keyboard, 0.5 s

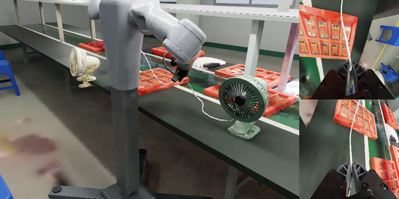R 161 427 1240, -1 78 63, 66 -47 59, 2. L -99 305 1550, -26 96 12, -66 -9 -75, 3. Camera 577, 0 40 92, 100 0 0

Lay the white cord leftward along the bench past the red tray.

R> a25 f9 s1 k2 j4 x2 L> a24 f9 w16 e4 j3 x3
